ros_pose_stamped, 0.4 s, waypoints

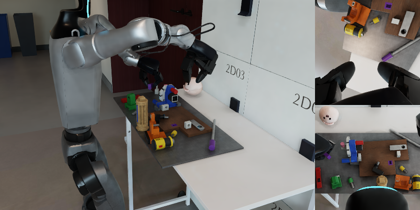R 331 -163 221, -23 -7 -97, 93 26 -24, 34, tips -16 63 128, -16 106 125, -50 44 59. L 332 219 75, 6 3 -100, 72 -69 2, 13, tips 7 74 121, 9 94 127, 46 41 54. Camera -90 -920 514, 34 85 -40, 93 -37 1
right_pose: {position: {x: 0.3313, y: -0.1627, z: 0.2214}, orientation: {x: -0.600, y: -0.791, z: 0.097, w: 0.072}}
right_gripper: {position: 0.0339}
right_thumb: {thumb_x: -0.0159, thumb_y: 0.0631, thumb_z: 0.1278}
right_index: {index_x: -0.0164, index_y: 0.1058, index_z: 0.1252}
right_middle: {middle_x: -0.0502, middle_y: 0.0439, middle_z: 0.0585}
left_pose: {position: {x: 0.3320, y: 0.2188, z: 0.0749}, orientation: {x: -0.918, y: -0.394, z: -0.031, w: 0.002}}
left_gripper: {position: 0.0125}
left_thumb: {thumb_x: 0.0069, thumb_y: 0.0742, thumb_z: 0.1210}
left_index: {index_x: 0.0092, index_y: 0.0939, index_z: 0.1271}
left_middle: {middle_x: 0.0460, middle_y: 0.0405, middle_z: 0.0542}

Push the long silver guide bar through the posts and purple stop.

right_pose: {position: {x: 0.3313, y: -0.1628, z: 0.2214}, orientation: {x: -0.600, y: -0.791, z: 0.098, w: 0.072}}
right_gripper: {position: 0.0402}
right_thumb: {thumb_x: -0.0158, thumb_y: 0.0636, thumb_z: 0.1278}
right_index: {index_x: -0.0164, index_y: 0.1056, index_z: 0.1251}
right_middle: {middle_x: -0.0502, middle_y: 0.0439, middle_z: 0.0584}
left_pose: {position: {x: 0.3313, y: 0.1443, z: 0.1384}, orientation: {x: -0.953, y: -0.298, z: -0.059, w: 0.004}}
left_gripper: {position: 0.0000}
left_index: {index_x: 0.0093, index_y: 0.0939, index_z: 0.1271}
